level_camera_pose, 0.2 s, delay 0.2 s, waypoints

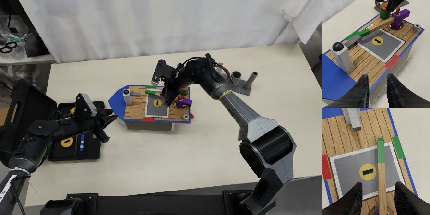R 8 640 393, -41 88 24, 33 -10 94, 35. L -177 617 279, 64 57 52, 63 0 -78, 21. Camera 866, -1 90 45, 100 1 0
R502660348459588524533490594035 L456654320564557552563500422021

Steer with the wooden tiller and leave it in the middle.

R494670353464591523530488595036 L455654318565556551562500422022
